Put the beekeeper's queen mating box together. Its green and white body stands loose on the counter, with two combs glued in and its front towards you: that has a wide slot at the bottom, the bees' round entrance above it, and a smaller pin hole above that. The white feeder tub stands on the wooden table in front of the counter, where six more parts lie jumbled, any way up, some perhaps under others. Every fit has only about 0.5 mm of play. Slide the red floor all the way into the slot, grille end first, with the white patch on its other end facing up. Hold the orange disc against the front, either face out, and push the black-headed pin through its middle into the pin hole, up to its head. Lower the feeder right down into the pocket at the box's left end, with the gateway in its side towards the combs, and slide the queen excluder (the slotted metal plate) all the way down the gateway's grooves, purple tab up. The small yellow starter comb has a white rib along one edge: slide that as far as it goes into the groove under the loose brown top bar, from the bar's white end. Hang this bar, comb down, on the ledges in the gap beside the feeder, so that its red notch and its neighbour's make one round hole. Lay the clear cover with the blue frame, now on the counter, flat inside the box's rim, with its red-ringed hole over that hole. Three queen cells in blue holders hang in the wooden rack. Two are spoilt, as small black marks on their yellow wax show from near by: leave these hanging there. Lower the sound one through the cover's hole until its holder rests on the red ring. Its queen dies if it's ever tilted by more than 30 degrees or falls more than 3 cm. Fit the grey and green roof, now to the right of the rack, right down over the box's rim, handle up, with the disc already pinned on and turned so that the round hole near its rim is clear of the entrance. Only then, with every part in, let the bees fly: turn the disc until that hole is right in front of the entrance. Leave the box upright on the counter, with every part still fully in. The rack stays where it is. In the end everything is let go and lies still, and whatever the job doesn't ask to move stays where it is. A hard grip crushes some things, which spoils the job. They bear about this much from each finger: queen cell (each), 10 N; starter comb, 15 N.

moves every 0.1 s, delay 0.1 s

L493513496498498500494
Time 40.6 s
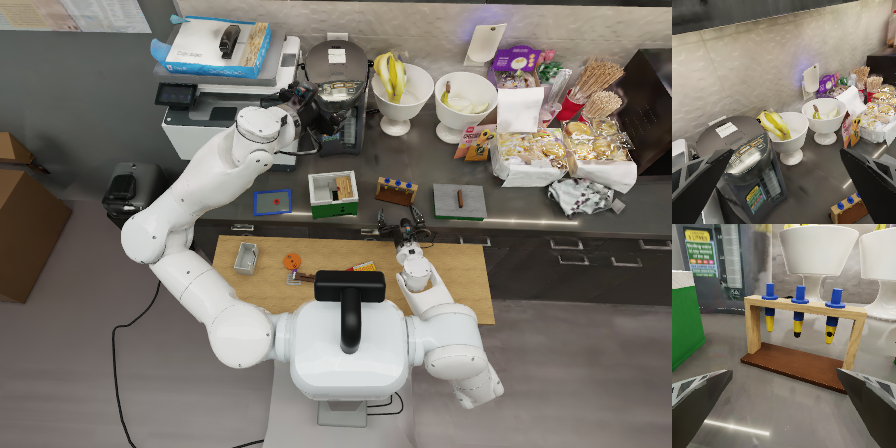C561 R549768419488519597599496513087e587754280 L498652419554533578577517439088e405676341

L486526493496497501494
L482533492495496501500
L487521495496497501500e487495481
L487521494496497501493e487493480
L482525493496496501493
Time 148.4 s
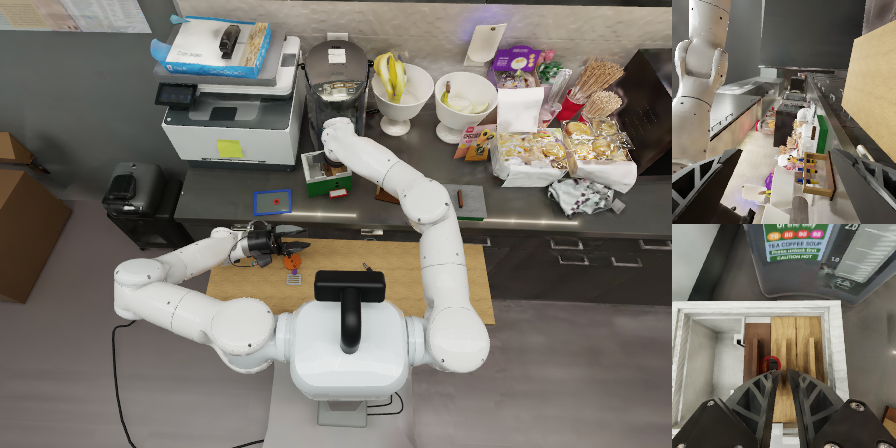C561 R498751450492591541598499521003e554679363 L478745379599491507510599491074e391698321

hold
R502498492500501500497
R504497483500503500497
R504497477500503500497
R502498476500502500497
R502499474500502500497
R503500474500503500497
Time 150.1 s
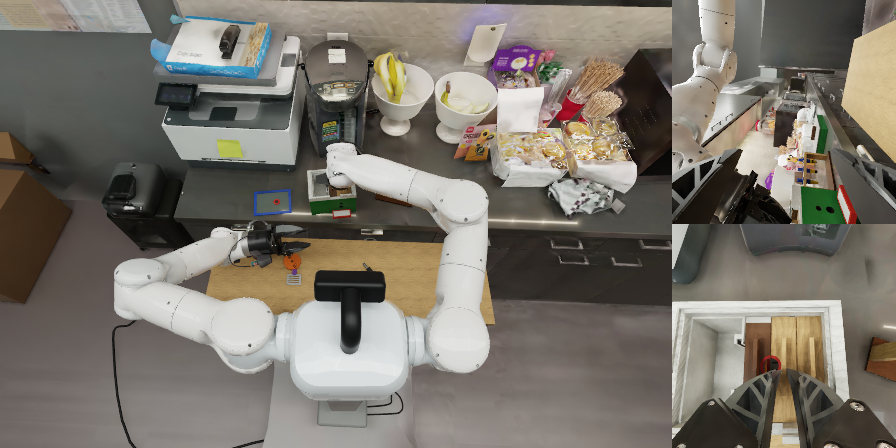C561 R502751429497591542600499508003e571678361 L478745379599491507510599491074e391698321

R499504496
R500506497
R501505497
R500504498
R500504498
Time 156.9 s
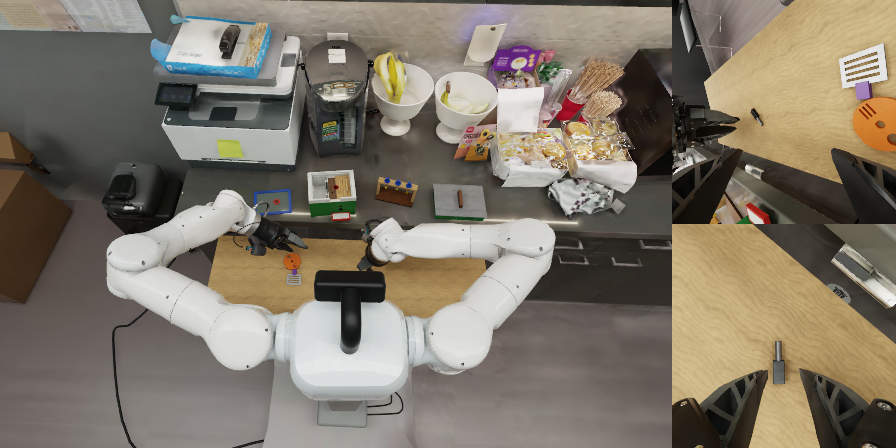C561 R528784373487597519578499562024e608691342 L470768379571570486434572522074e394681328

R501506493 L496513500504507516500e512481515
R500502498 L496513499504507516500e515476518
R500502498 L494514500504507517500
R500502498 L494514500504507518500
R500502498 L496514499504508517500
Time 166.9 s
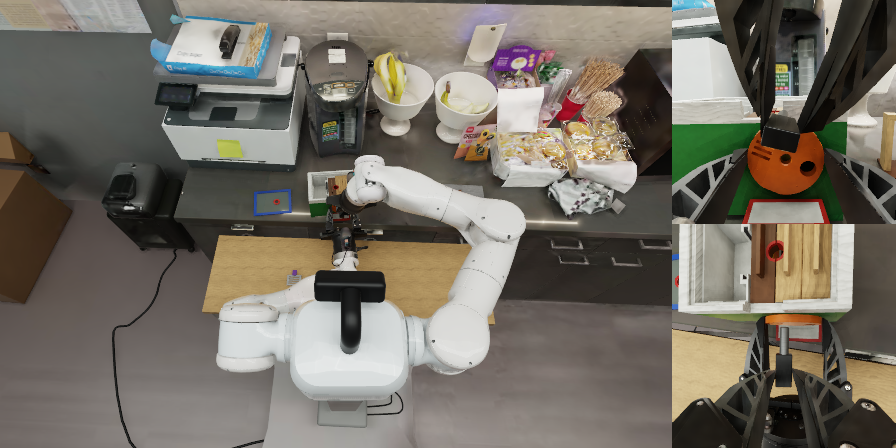C561 R504753402474595520596524510012e592689355 L503762414492493599600501508059e437753319

R501516499
R501512499e501512499 Le503504491
R501508499e501511499 L500500501e503505489
R500506499 L499502500
R500506500
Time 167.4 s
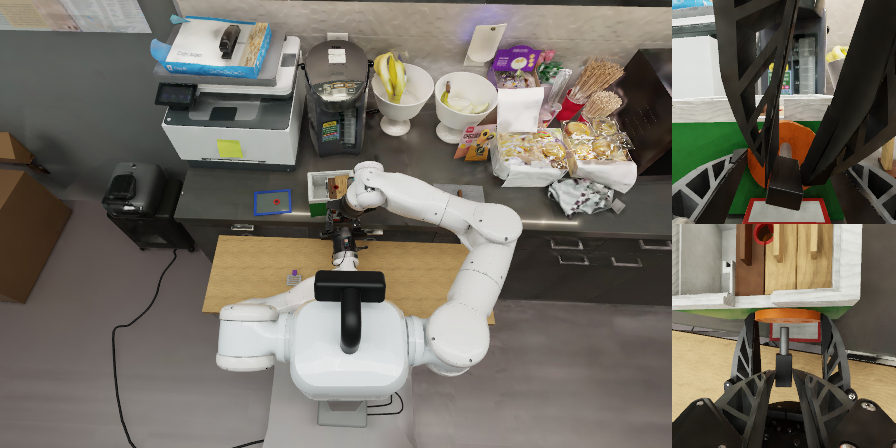C561 R504759402474595519596524510012e592694354 L503762414492494599600501508059e438754317

R500508500
R500508500
R501505500 Le503504490
R500502501 Le503504490
hold
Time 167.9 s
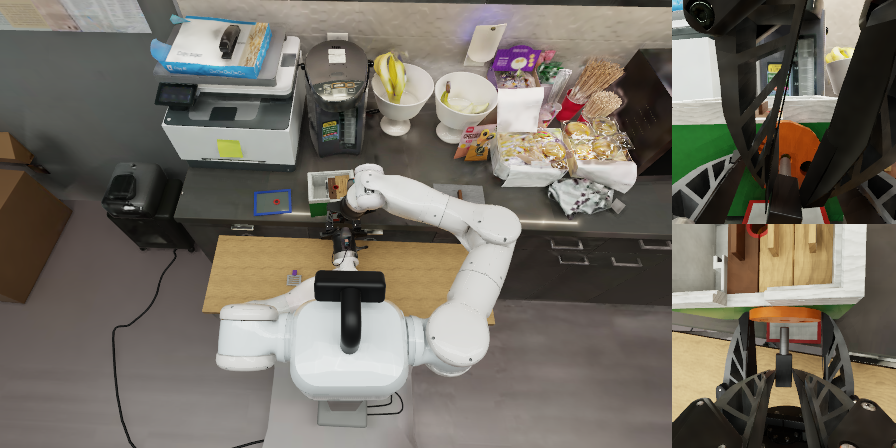C561 R504761402474595519596524510012e592695354 L503762414492493599600502508059e439755315

R500501501
hold
hold
hold
hold
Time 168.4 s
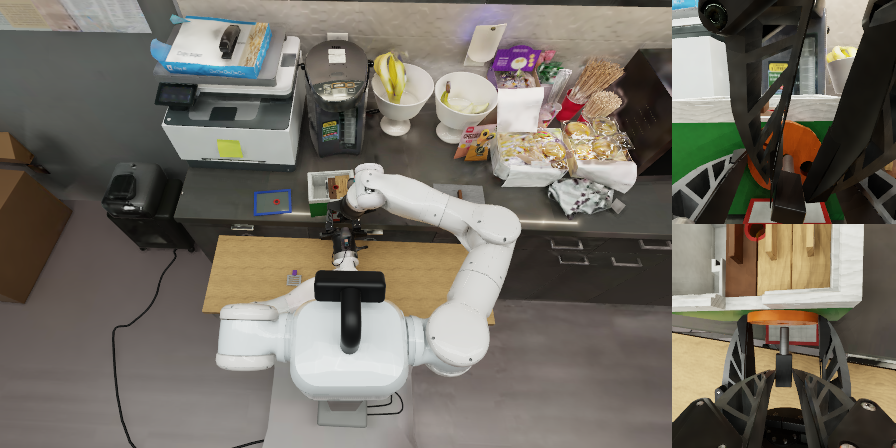C561 R504761403474595519596524510012e592695354 L503762414492494599600501508059e439755315

hold
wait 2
R499500501498500500490
R499500501496499499490
hold
hold
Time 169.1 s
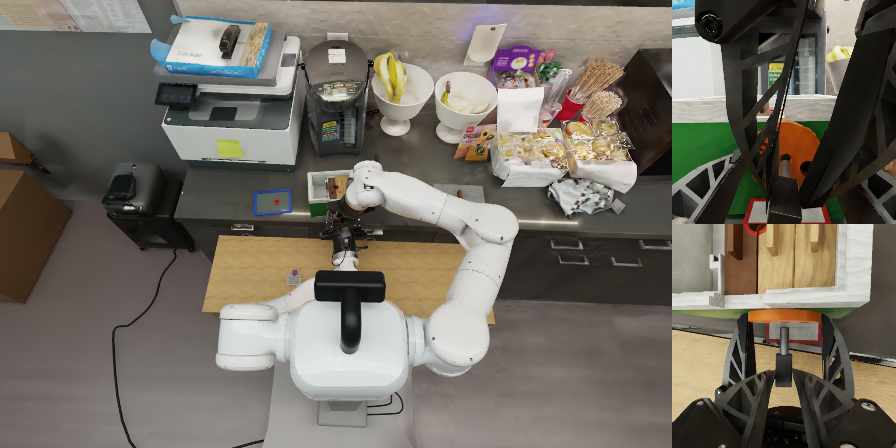C561 R504762403474595516597524510012e591695355 L503762414492494599600501508059e439756314

hold
hold
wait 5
R500500501
R500500502
hold
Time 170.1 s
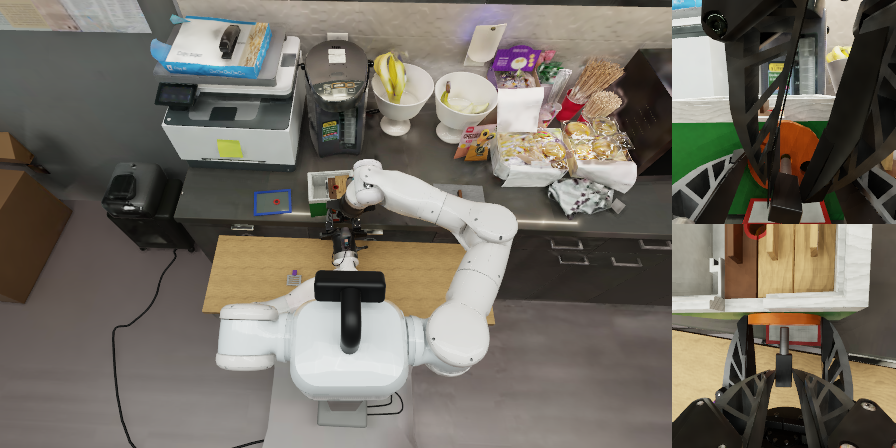C561 R504762403475595516597524510012e590694355 L503762414492494599600501508059e439756314

R500499502
hold
R499500503
R499500504
R500500503
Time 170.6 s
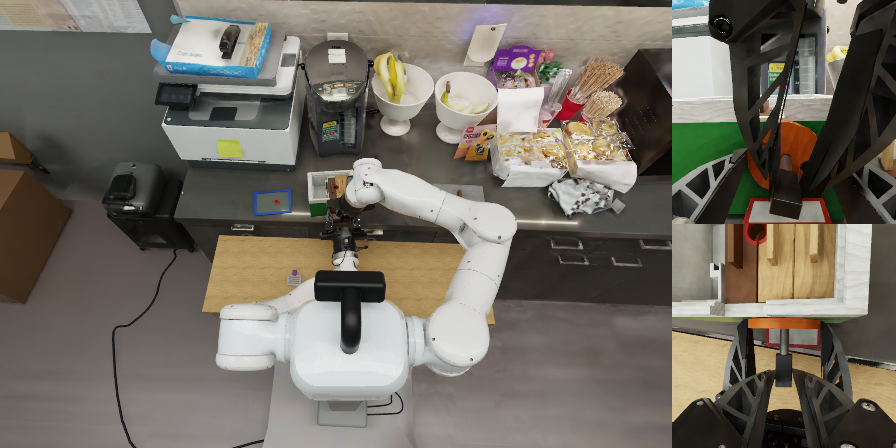C561 R504761404475596515597524510012e590694356 L503762414492494599600502508059e439756314

R500500503e501505499
R500500502
hold
hold
hold
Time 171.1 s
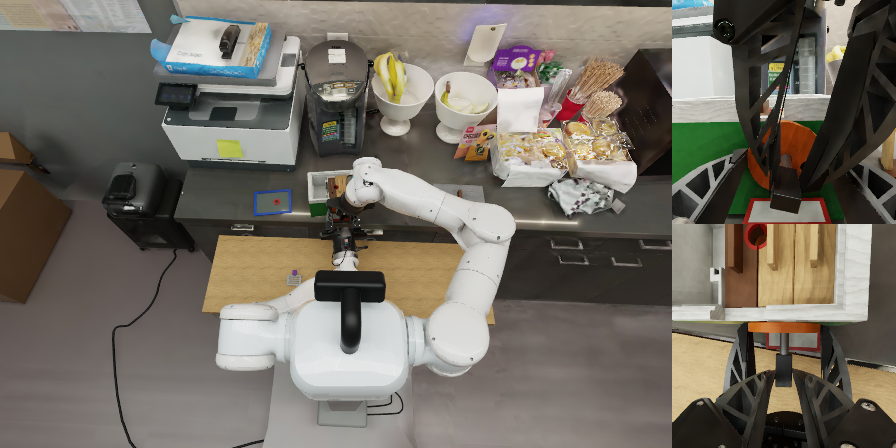C561 R504761405475596516597524510012e589695356 L503762414492494599600502508059e439756314

R500500501500500501508 L499500500500500500508
R500500502
hold
R500500502
hold
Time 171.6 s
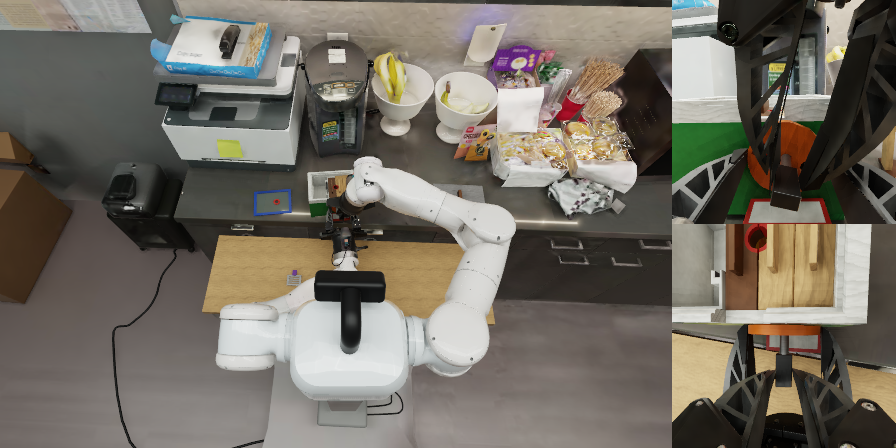C561 R504761405474595516596525510012e590696356 L503762414492494599600502508060e439756314

R500500502
Le502502494
R500500502 Le502503493
hold
R500500502
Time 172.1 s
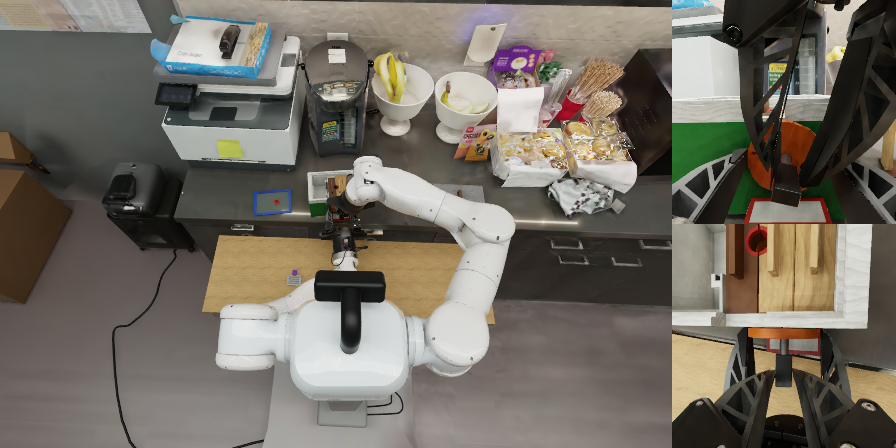C561 R504761406474595516596525510012e589696356 L503762414492494599600501508060e440756313

R500500503
R500500505
R500500504
R501500502
hold
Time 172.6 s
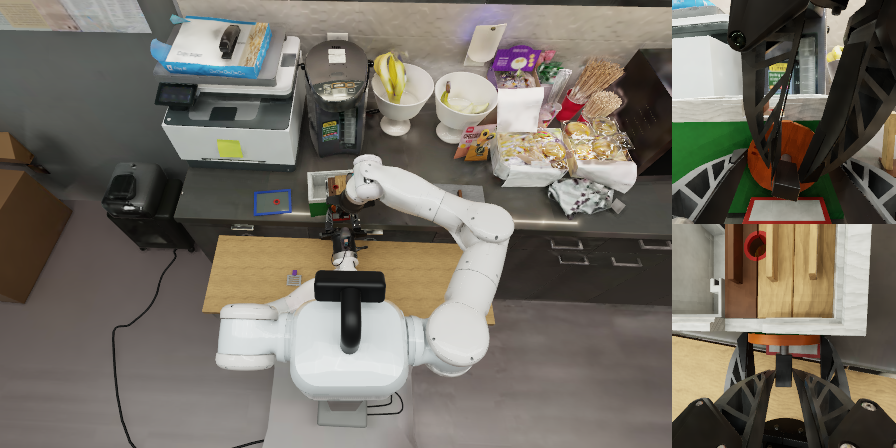C561 R504761407474595515596525510012e589696356 L503762414492494599600501508060e440756313

hold
R500500501501500500505 L500500500500500500514
L500500500500500500513
L500500500500501500507
hold
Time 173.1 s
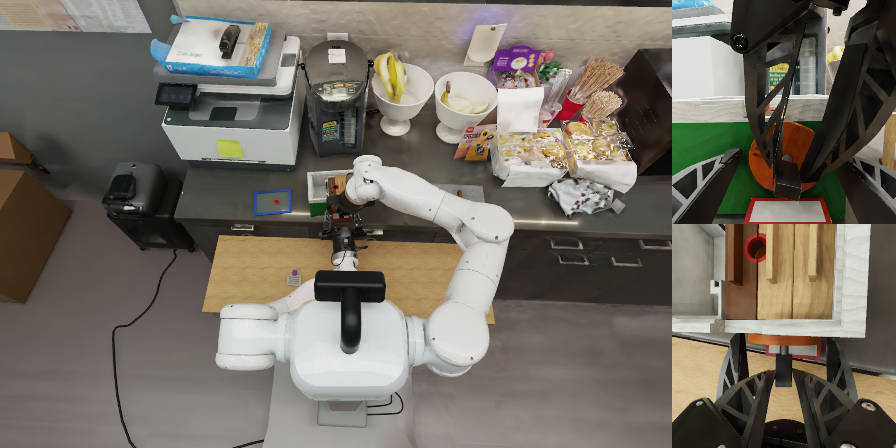C561 R504761407474595516596525510012e589696356 L503762414492494599600502508071e440756313

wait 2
R500500502
R500500504
R500500506
R500500507
R500500507
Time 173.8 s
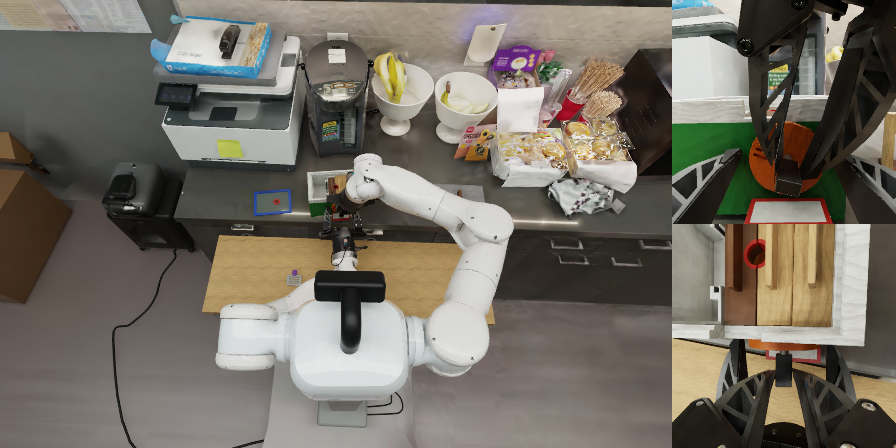C561 R504761408474595516596525510012e588696356 L503762414493493600600502508072e440756313

R500500506
R500500504
R500500502
hold
hold
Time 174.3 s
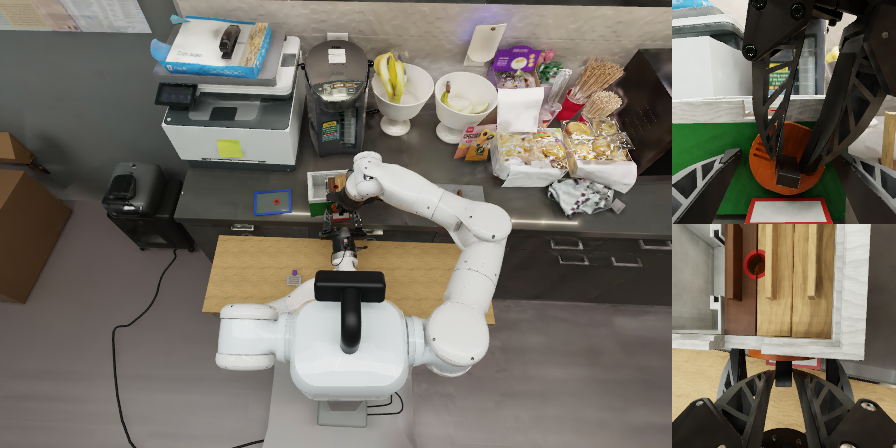C561 R504762410474595516596525510012e587696357 L503762414493493600600502507072e439756313

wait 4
R500500501500500499514
R500500501500500499514
R500499500499500500508
hold
hold
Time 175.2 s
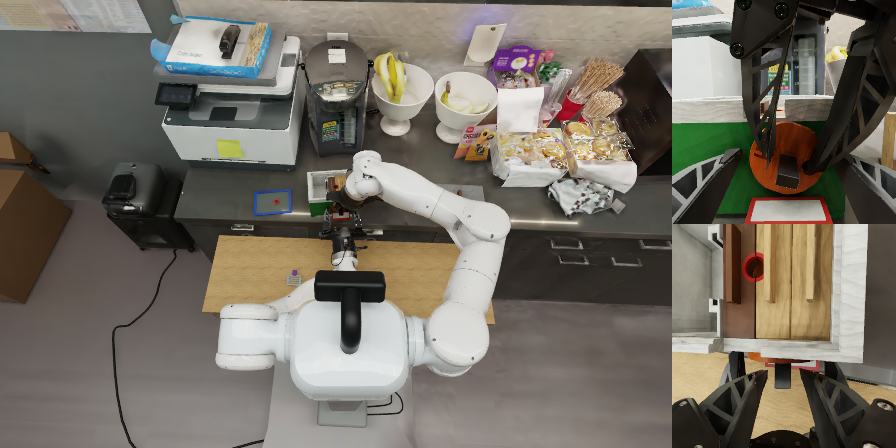C561 R504761410474595516596524510025e587695357 L503762414493493600600502507072e439756313

hold
R499488499
R500478499
R499474502
R499485501
R499488501 L501500495
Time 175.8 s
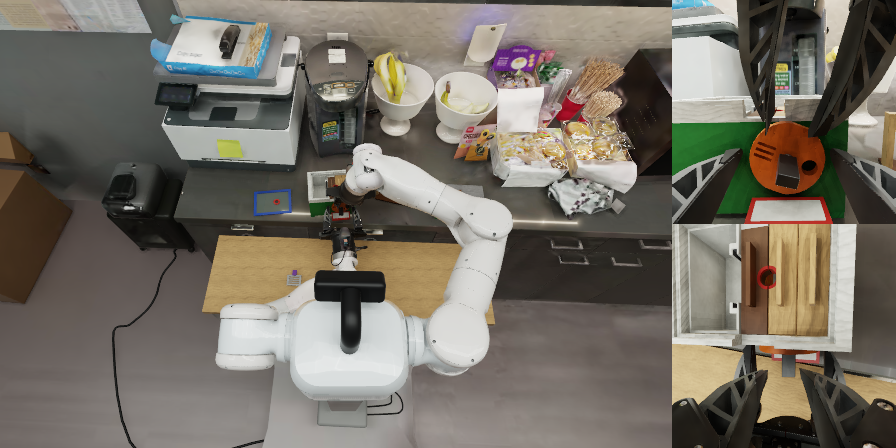C561 R504754410475595516597524510025e587692357 L503762414493493600600502507072e439756312

R500488500 L501501491
R499486501 L501501490
R499489501 L500500492
R499491500 L500500494
R499492500 L500500494e503503491
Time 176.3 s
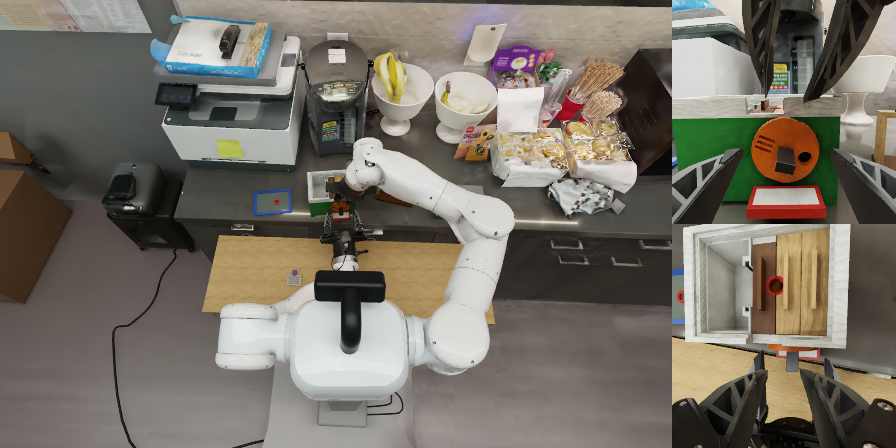C561 R504749410475596515597524510025e587690357 L503762410493494600600501507072e439756311

R500492500 L500500494e503503490
R499491500 L500501494
R499493501 L500500496
R499496501
hold
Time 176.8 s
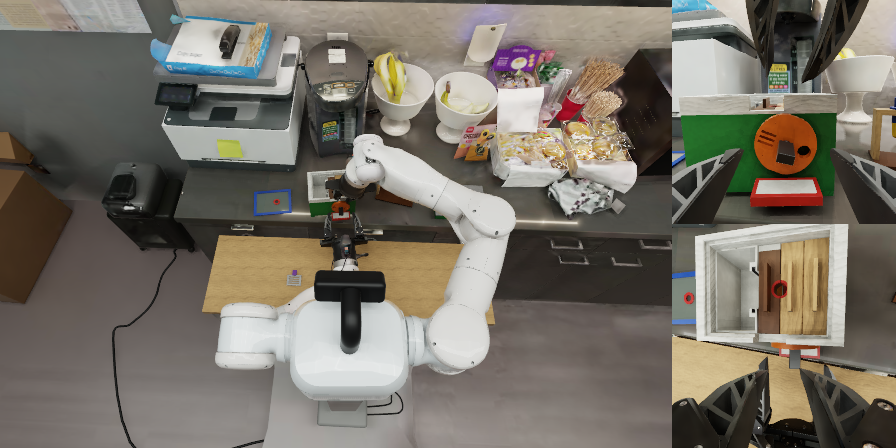C561 R504746410475595516597524510025e586688357 L504762408493494600600501507072e439757307

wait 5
L500501491499501503500
L500502482498503506500
L496505485495508515500
L492507492493512524500
L488506496493514527500
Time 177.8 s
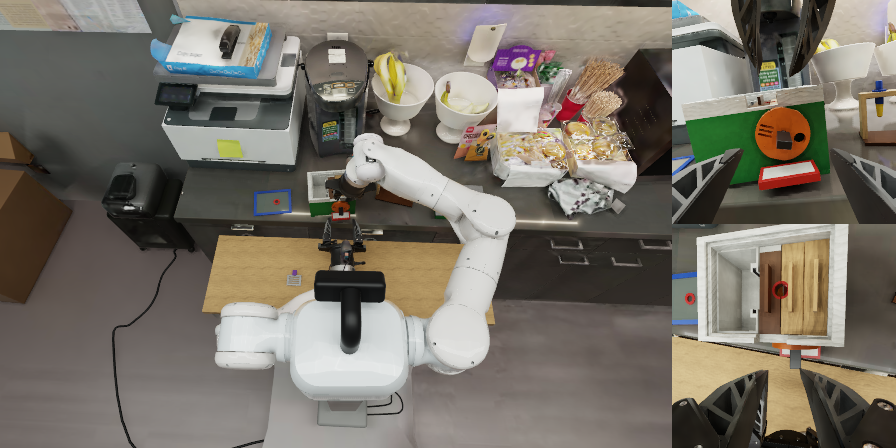C561 R504746410474595515596524510025e586688357 L503763402502498600598518499072e432755306

L488505496493514527500
L487504497494514527495
L488504497494514526495
L487504497494514526495
L488503496494515525500
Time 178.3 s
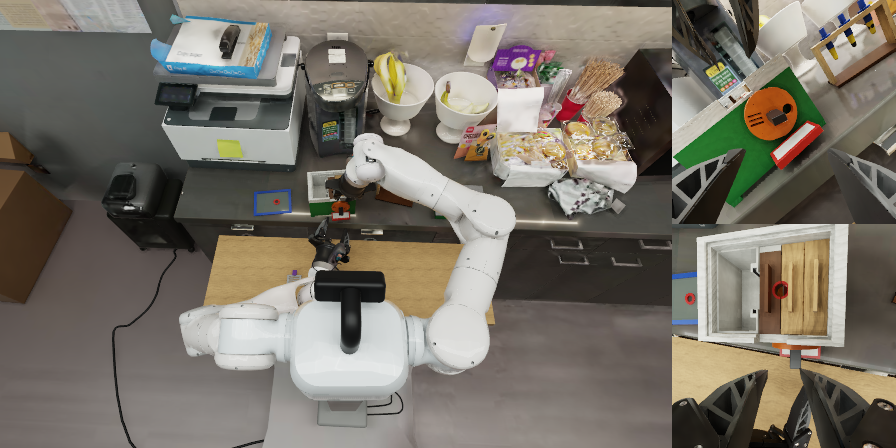C561 R504746410474595515596524510025e586688357 L499767400524518595574560470067e412742310

L487503496494516523500
L485503497495517521500
L483504497496519518495
L482505496495519516495
L481505496496519516494
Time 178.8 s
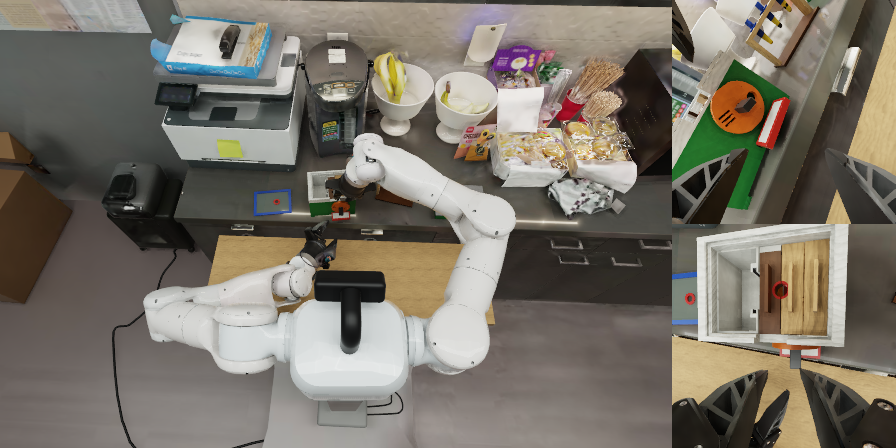C561 R504746410474595515596524510025e586688357 L494771396544540580533576444062e397723314

L482504496498521516500
L481505497500521518495
L480506498501521519500
L483506497503523519500
L482506498504524520500
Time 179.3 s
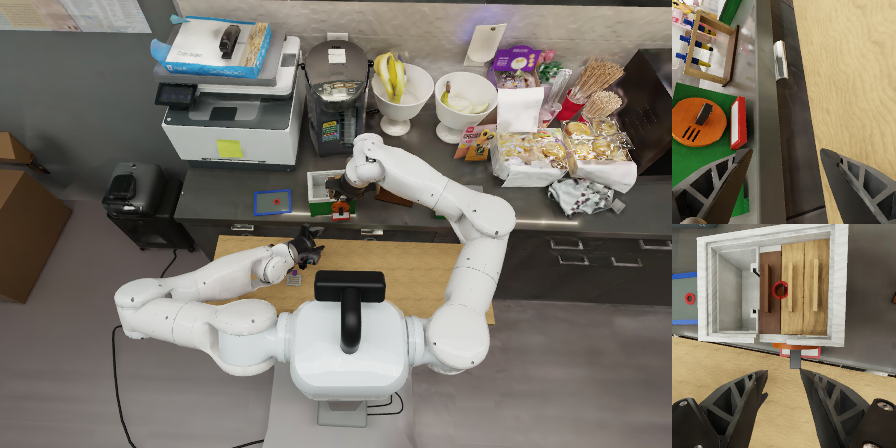C561 R504746410474595515596524510025e586688357 L488774392558558558483577439055e390708313

L483506497506525520495
L485504498509526519495
L487505498511528519494
L488504499512529518500
L489504498512530517500
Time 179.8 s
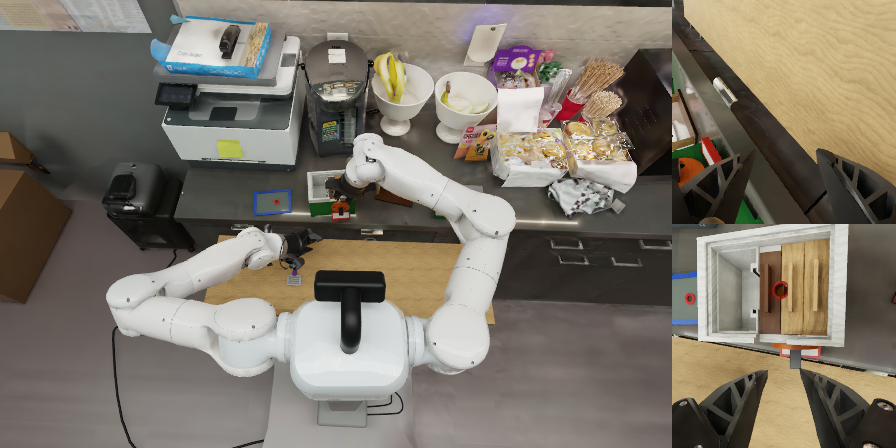C561 R504746410474595515596524510025e586688357 L482778389559571537433569474049e389703314

L490504498513531517500e501493509
L491503498513531516495e502494510
L490503498512531515495
L491503497511531513495
L490504496510532513500
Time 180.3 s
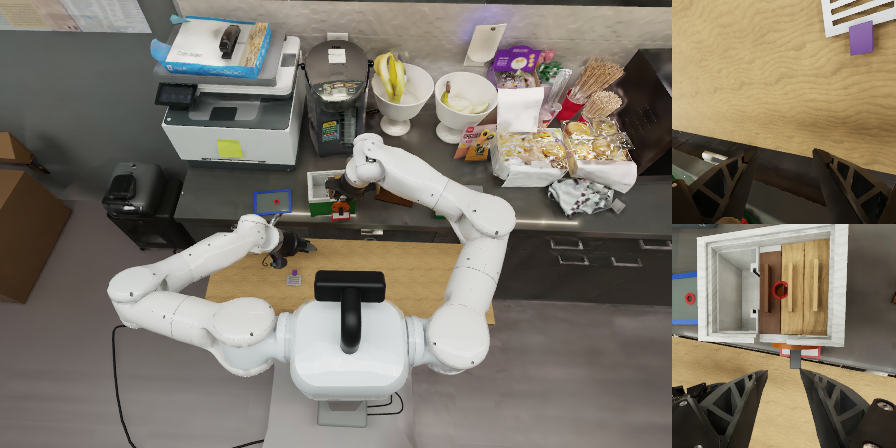C561 R504746410474595515596524510025e586688357 L476781385554582519419543541042e390701318

L490505496509532512495
L490505496508532511500
L489506494507533510493
L488506492506533509494e506487519
L488506492504532509494e508484521
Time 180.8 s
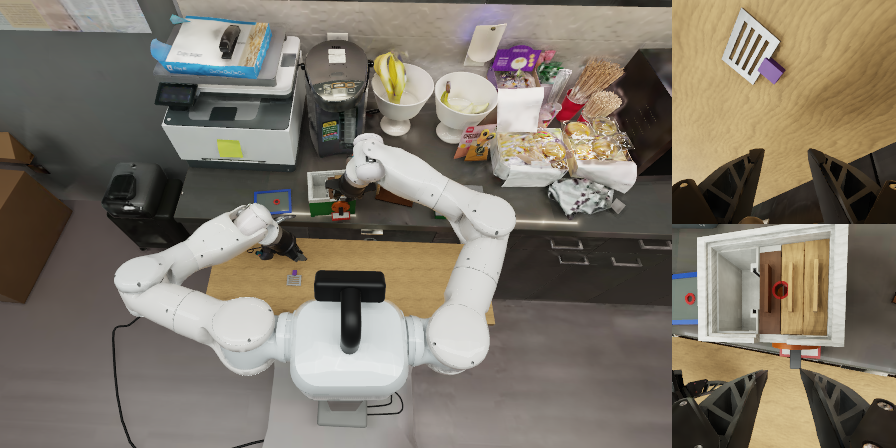C561 R504746410474595515596524510025e586688357 L472784381545589503450522584034e393699324

L487505493503532509500
L491503494501531507500
L493503494500530506500
L496502497501530502500
L497501498500529498500
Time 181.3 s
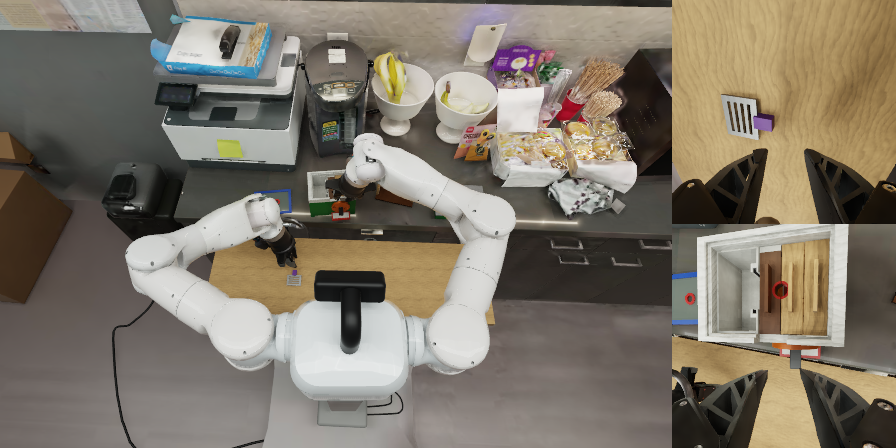C561 R504746410474595515596524510025e586688357 L467786376530594483504516599030e398694334

L497501500499527496500
L498501501499525496500
L499501501499525496500
L499501500499525495500
L499501500499525495500e516492517
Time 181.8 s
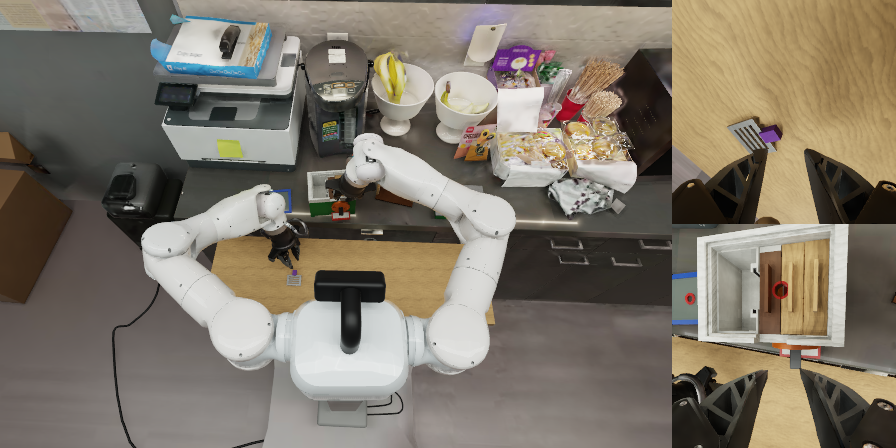C561 R504746410474595515596524510025e586688357 L466787374525591467553515583030e404693342

L499501500499525495500e517490518
L499500501500526495500
L499500501500525495500
L499500500499525495500
L500501500499525495500e521491516
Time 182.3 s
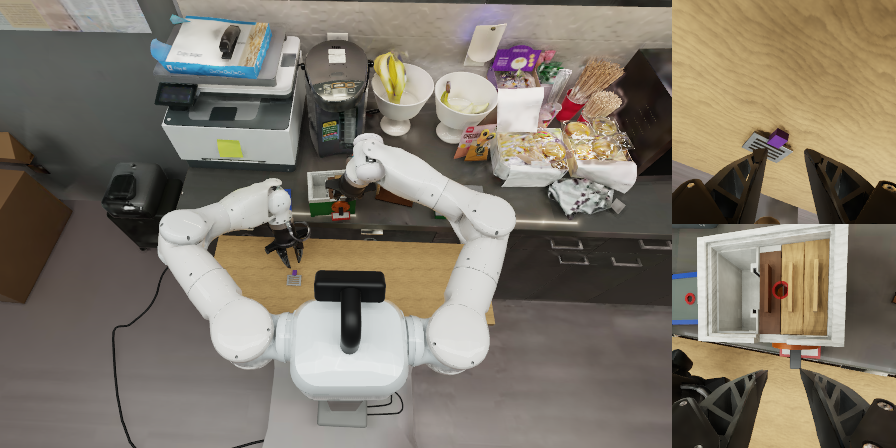C561 R504746410474595515596524510025e586688357 L465787373515588456587509548030e412692350

L501501500499525495500e522488517
L498500501499526496500
L500500502500521496500
L500500501500516497500
L500500500500511498500e509494506
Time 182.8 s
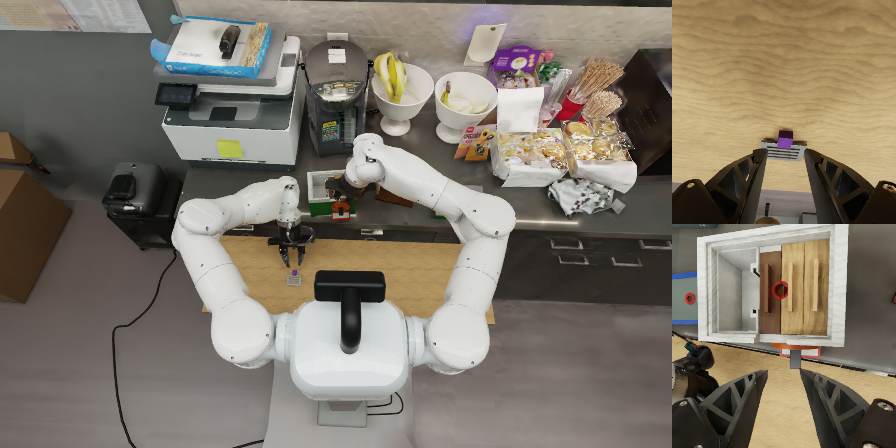C561 R504746410474595515596524510025e586688357 L464787372502586450600501507030e420689355

L501500501500507498500e509493505
L500499502500504500500
L500499502
hold
hold
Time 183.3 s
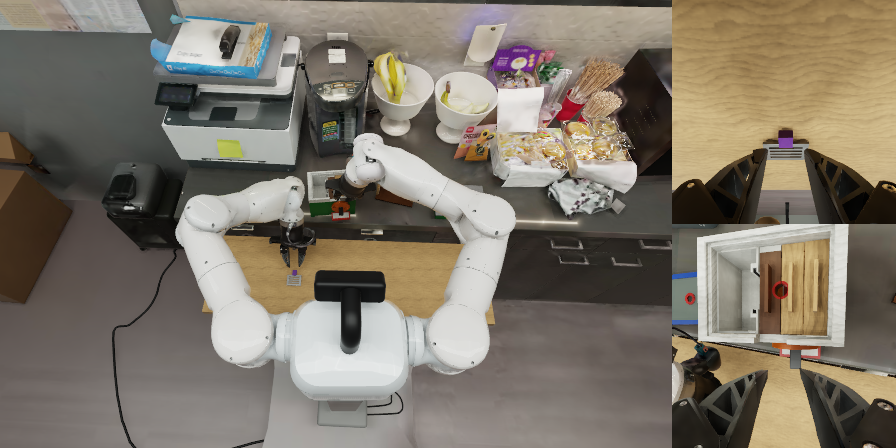C561 R504746410474595515596524510025e586688357 L464788372499586449600500497030e423688357

hold
L500506499
L500511497
L500512495
L500510496501500500500
L500508497
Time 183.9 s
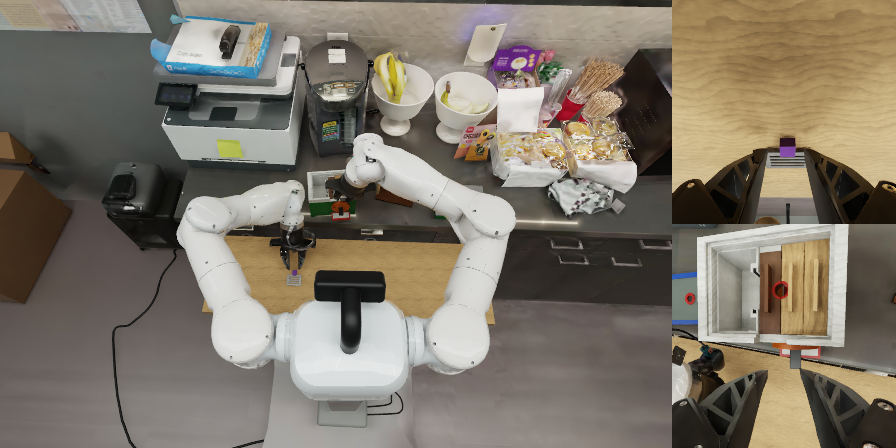C561 R504746410474595515596524510025e586688357 L463791371498586450600500497030e423690357

L502504497
L502505498
L502506498
L501507498
L501506499
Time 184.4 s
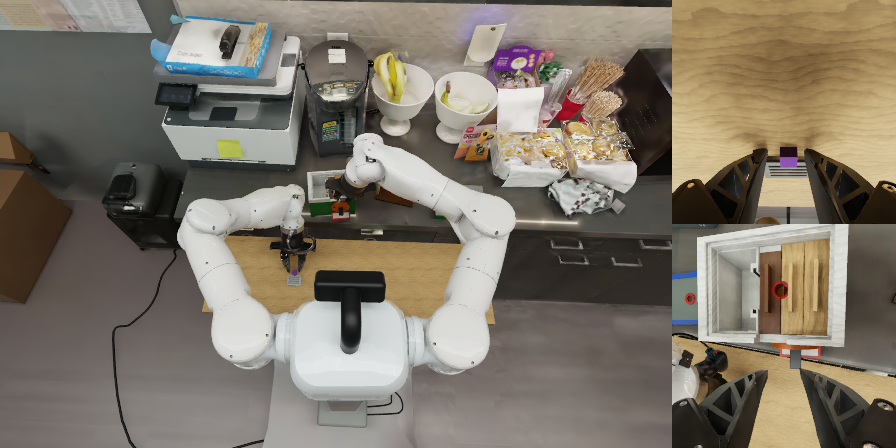C561 R504746410474595515596524510025e586688357 L463794370498587450600500496030e422692357

L501504500500500500470
L502501500500500500470
L501500500500500500484
L501500500500499500487
L501500500500499500487
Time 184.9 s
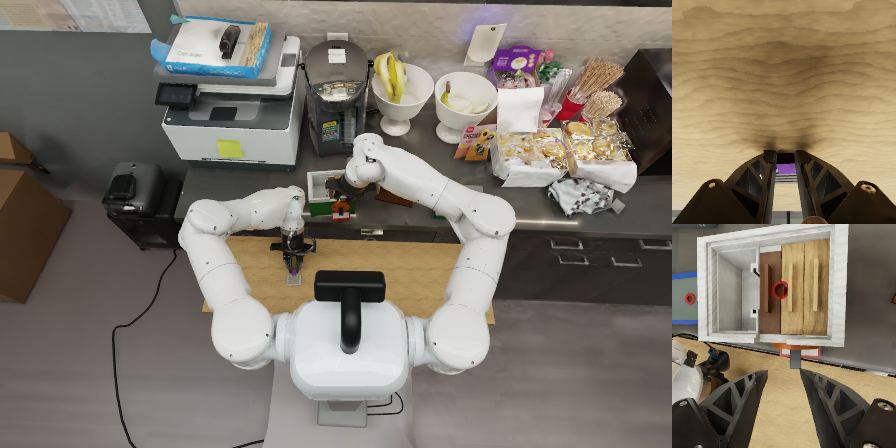C561 R504746410474595515596524510025e586688357 L464796370498587450600501497014e423692357

L501500500500500500487
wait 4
L500491500
L500482500
L500474503500490501490
L501470504500479503490
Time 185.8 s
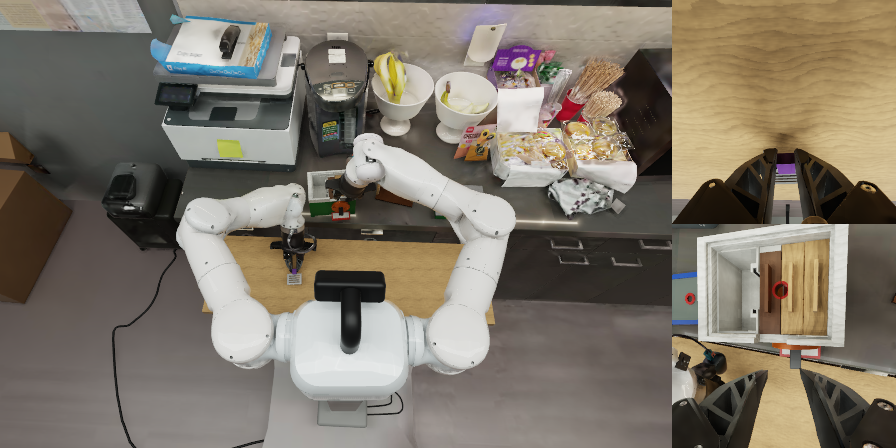C561 R504746410474595515596524510025e586688357 L464791369499586449600501500014e422690356

L500476506500472505490
L501483506499468505490
L500486505498466505490e486483488
L500486505499466505490e485482486
L499485505499467505490
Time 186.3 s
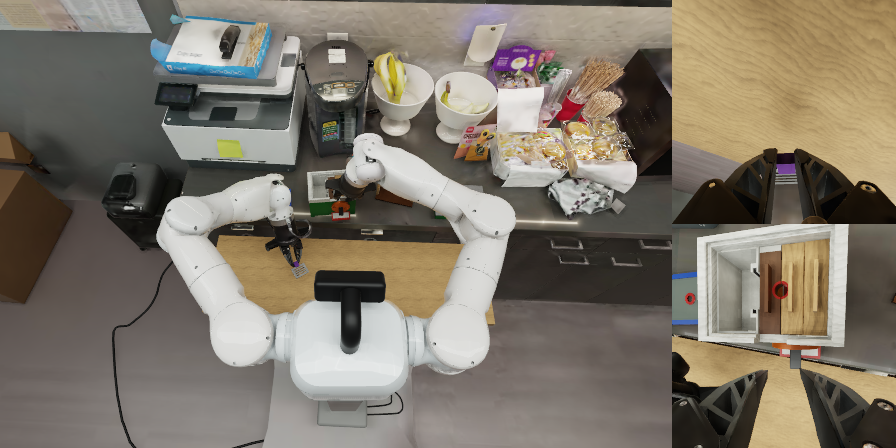C561 R504746410474595515596524510025e586688357 L467780372522586454581511558014e413681350

L501485504499467504490
L501486505499466505490
L502485505499466505490
L503483506498466503490
Re502495499 L503481506497467501490
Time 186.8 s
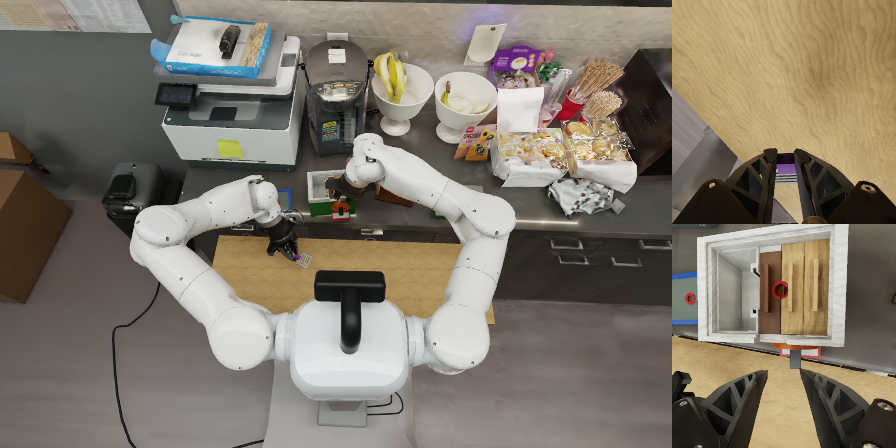C561 R504746410474595515596524510025e586688357 L468772375538588471529519594014e404676340

Re502495499 L504477509496468498490
L506474511495469495490
L506471514493470493490e487499478
L507470515492471491490e489500480
L506470517489471492490
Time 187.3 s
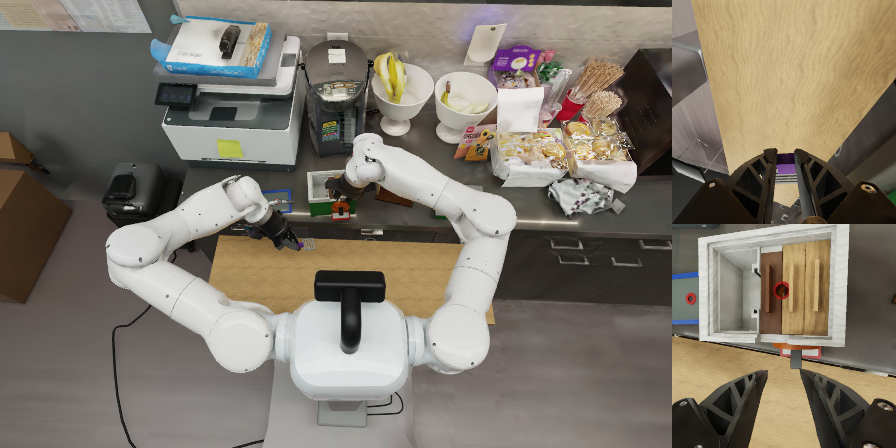C561 R503746410474595516596524510025e586687357 L472761380556582485480530593014e396676330

L507469516485471492490
L508468520483471492490
L508468522482470492490
L509469524481471492490
L510470525479472492490
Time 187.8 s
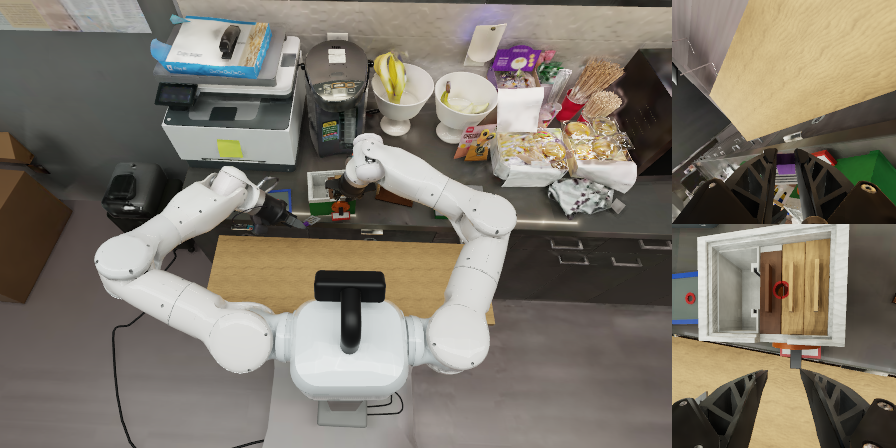C561 R503746410474595515596524510025e586687357 L477743390573568498442564550014e394675326

L510474526477472493490e509479509
L510477526476472493490e514470512
L508481528473471494490
L508483529471470493490
L509486531468470493490e527467520
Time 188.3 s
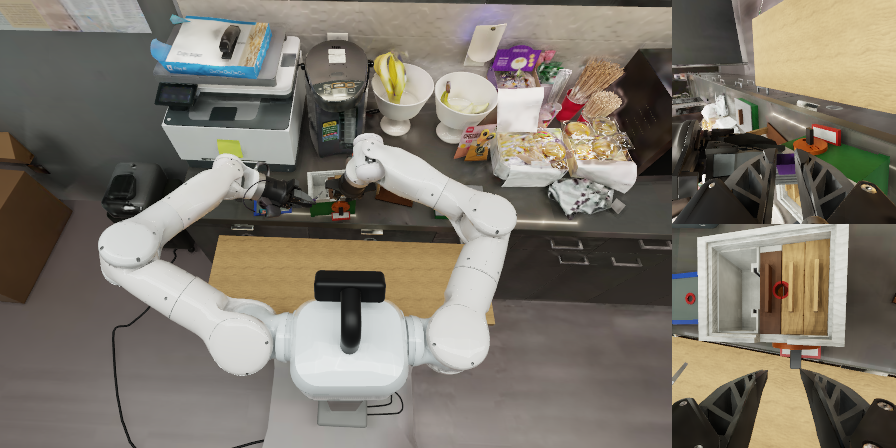C561 R503746410474595515596524510025e587687357 L483732401580559506441581495014e399668329

L510489532466471493490e530470522
R493500500508500499500 L510493533464471493490e532476525
R486500500515499499500 L511496533462471493490e531484525
R483501496516497498500 L511501531461472494490e529492525
R487502497516499498500 L511505530460472493490e525500525
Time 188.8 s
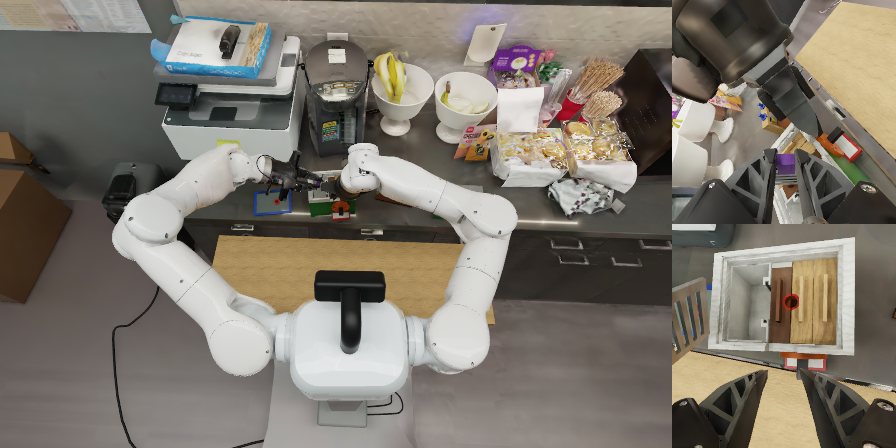C561 R500745412476592530597521513025e587687357 L488727416583554514469564430014e410658338

R488503496516499498500 L511508527463474494490
R489503496516499498500 L510510524468478496490
R491503496515499498500 L507514515480487498490
R492504496515499497500 L504518508489494499490
R493504497516499497500e493497503 L501516502494498500490
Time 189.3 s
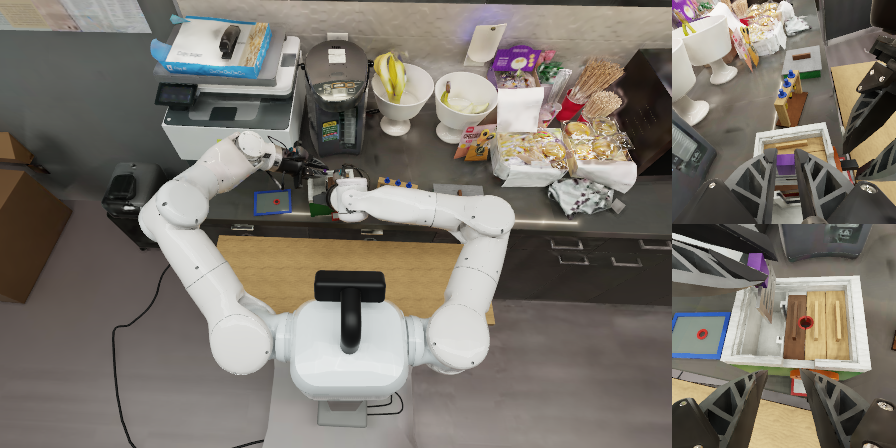C561 R496745413480580557598512517025e586688357 L492732427581556515506518402014e419660348

R494505497516499497500e491496503 L500511501
R496503499516498496500 L500505500
R496504499515498495500
R498503498508499496500
R499504496
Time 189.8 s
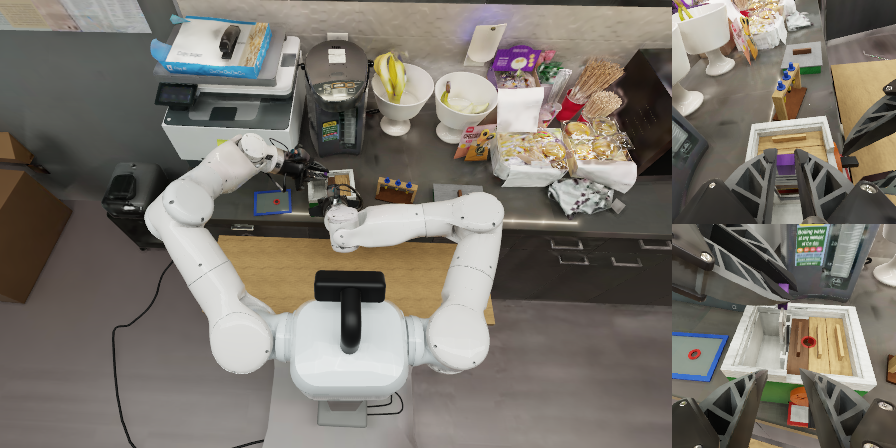C561 R494746413484561577598500520025e582688359 L492735428581557514507515401014e421663350

hold
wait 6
L500504501499500499490
L501507501
L501507501
L501505501
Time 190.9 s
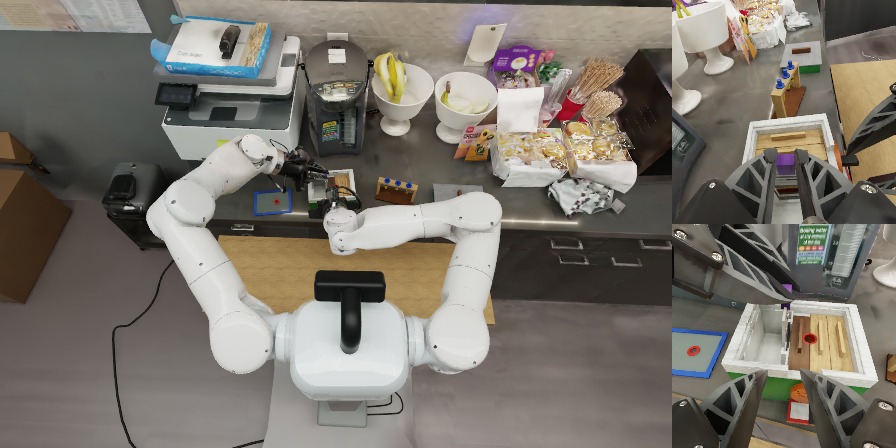C561 R494746413484561577598500520025e581688359 L492737427582556513506514401014e421664350

L500506502
L501506502
L500504501
L500502501
L500502501
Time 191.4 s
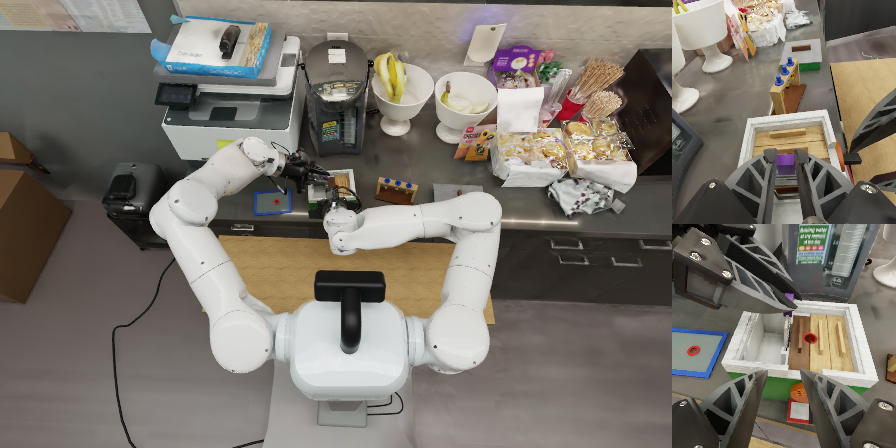C561 R494746413484561577598500520025e581688359 L492740428582556513506514401014e421665351

L500502501
hold
hold
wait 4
L499501500499500499490
L499502500497500499490
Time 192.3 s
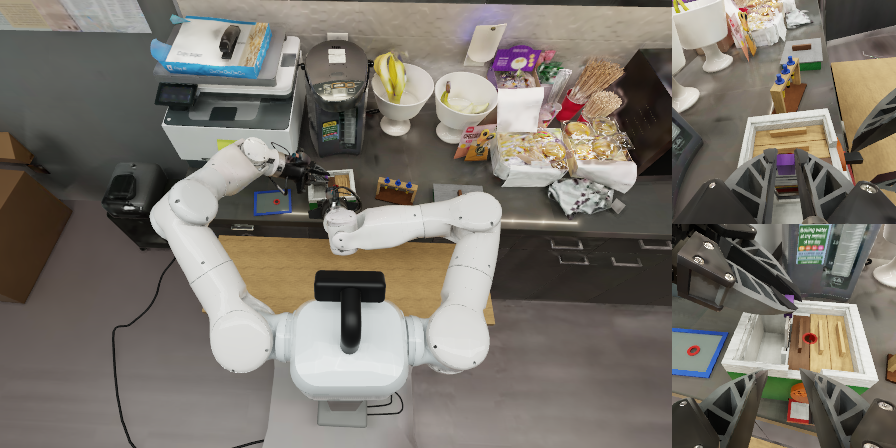C561 R494746413484561577598500520025e581688359 L492740428582556513507514401014e422665352

L500502500
L501502500
L501502499
hold
L500501499
